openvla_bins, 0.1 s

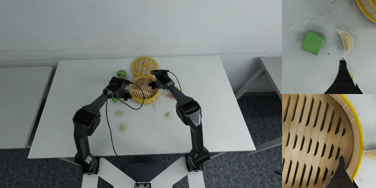R 124 -45 1087, 3 26 97, 100 -2 -2, 53. L -122 27 1034, 2 39 92, 94 31 -15, 48. Camera 996, -2 -52 -86

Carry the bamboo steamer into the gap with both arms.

128 128 128 128 128 128 137 131 121 133 132 125 119 122
